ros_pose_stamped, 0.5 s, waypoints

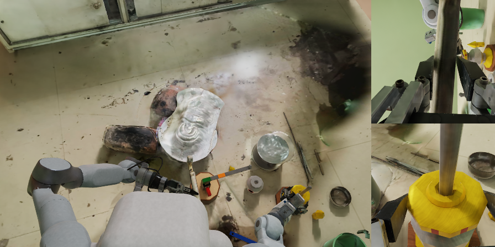R 343 -548 141, 58 -64 -50, -73 -68 2, 84. L 285 -79 272, -26 -96 0, 0 0 -100, 26. Camera -7 -37 1476, 45 1 -89, 5 -100 2
right_pose: {position: {x: 0.3433, y: -0.5477, z: 0.1406}, orientation: {x: 0.795, y: -0.343, z: 0.456, w: 0.208}}
right_gripper: {position: 0.0841}
left_pose: {position: {x: 0.2854, y: -0.0793, z: 0.2723}, orientation: {x: -0.096, y: -0.700, z: 0.702, w: 0.092}}
left_gripper: {position: 0.0264}

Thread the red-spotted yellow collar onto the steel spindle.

right_pose: {position: {x: 0.3437, y: -0.5476, z: 0.1402}, orientation: {x: 0.795, y: -0.343, z: 0.456, w: 0.207}}
right_gripper: {position: 0.1012}
left_pose: {position: {x: 0.2854, y: -0.0793, z: 0.2723}, orientation: {x: -0.095, y: -0.700, z: 0.701, w: 0.092}}
left_gripper: {position: 0.0000}
